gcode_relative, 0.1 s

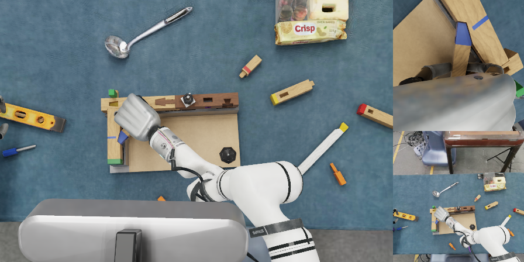R 410 113 86, 6 11 -99, 56 82 13, 22, tips 4 99 116, -9 120 146, -17 78 93, -35 75 87, -51 83 81. L 413 435 124, 22 -27 -94, 97 5 22, 25, tips -2 90 119, 19 115 149, 18 81 75, 34 84 74, 51 87 68. Camera 226 -42 1136, 15 0 -99, 0 -100 0

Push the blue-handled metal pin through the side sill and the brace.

T1 G91 G1 X0.0 Y0.0 Z0.0 A0.0 B0.0 C0.0 S0.0
T2 G91 G1 X-10.6 Y7.1 Z-11.5 A0.6 B2.1 C2.3 S30.4
